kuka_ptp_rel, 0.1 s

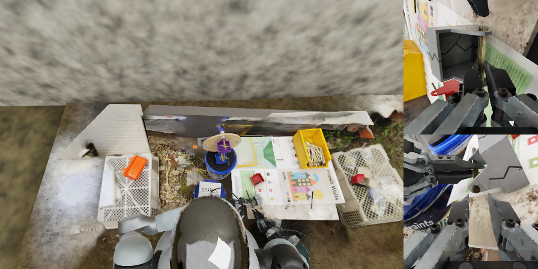R joints -117 70 43 99 46 6 -42, 204 -261 33, 82 45 -36, 20 -81 -55, 19. L joints 40 -70 46 -97 68 -2 27, 259 -244 28, 21 -79 -57, -14 55 -82, 7. Camera 59 8 1267, 44 1 -90, -1 -100 -2

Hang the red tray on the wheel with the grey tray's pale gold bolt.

R: PTP_REL {A1 0.08, A2 0.17, A3 -0.08, A4 0.14, A5 -0.34, A6 0.14, A7 0.53}
R: GRIP(19.8)
L: GRIP(0.0)
